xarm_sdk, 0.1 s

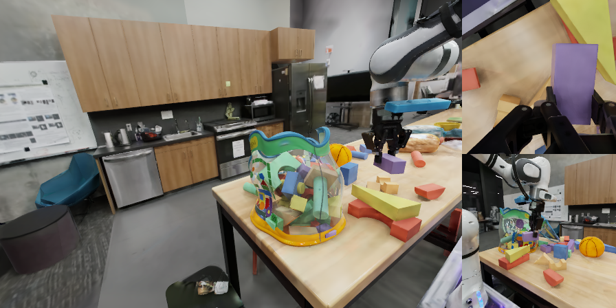R 266 -141 160, -13 11 -99, 54 84 2, 36. Camera 55 550 400, 82 -49 -30, -54 -83 -10
arm.set_servo_cartesian([265.7, -141.5, 159.6, 178.8, -9.6, 147.6])
arm.set_gripper_position(351)

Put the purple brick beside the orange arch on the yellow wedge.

arm.set_servo_cartesian([240.8, -98.5, 158.9, 179.8, -10.0, 137.1])
arm.set_gripper_position(0)
